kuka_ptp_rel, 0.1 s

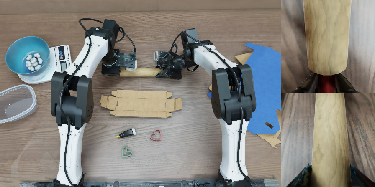R joints 11 138 99 -40 -46 -74, 453 -50 22, -1 73 -69, 100 0 -2, 36. L joints -13 139 115 -65 7 77, 457 125 29, 0 -11 -99, -100 1 0, 16. Camera 26 22 900, 36 0 -93, -2 -100 -1

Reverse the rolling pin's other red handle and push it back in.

R: GRIP(26.1)
L: PTP_REL {A1 0.07, A2 0.10, A3 0.12, A4 -0.21, A5 0.12, A6 -0.03}
L: GRIP(0.0)
